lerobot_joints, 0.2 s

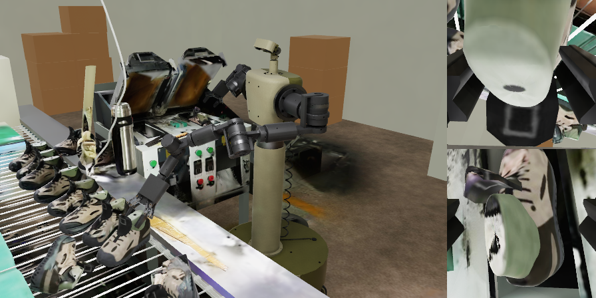R joints 50 -63 27 -108 68 106 21, 44 -855 257, 50 -42 -75, -86 -17 -48, 77. L joints 2 96 44 -33 103 -48 -102, 732 265 92, 65 27 -71, -58 78 -23, 48. Camera 863 1675 897, -32 -88 -34, -94 34 0
{"right_j1.pos": 50.3, "right_j2.pos": -63.1, "right_j3.pos": 26.5, "right_j4.pos": -108.1, "right_j5.pos": 68.3, "right_j6.pos": 106.4, "right_j7.pos": 21.0, "right_grip.pos": 100, "left_j1.pos": 2.1, "left_j2.pos": 95.6, "left_j3.pos": 43.6, "left_j4.pos": -33.2, "left_j5.pos": 102.8, "left_j6.pos": -48.4, "left_j7.pos": -102.1, "left_grip.pos": 62}

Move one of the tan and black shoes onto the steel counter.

{"right_j1.pos": 50.3, "right_j2.pos": -63.1, "right_j3.pos": 26.5, "right_j4.pos": -108.1, "right_j5.pos": 68.3, "right_j6.pos": 106.4, "right_j7.pos": 21.0, "right_grip.pos": 100, "left_j1.pos": -0.1, "left_j2.pos": 94.8, "left_j3.pos": 42.9, "left_j4.pos": -35.5, "left_j5.pos": 102.6, "left_j6.pos": -49.9, "left_j7.pos": -101.7, "left_grip.pos": 7}
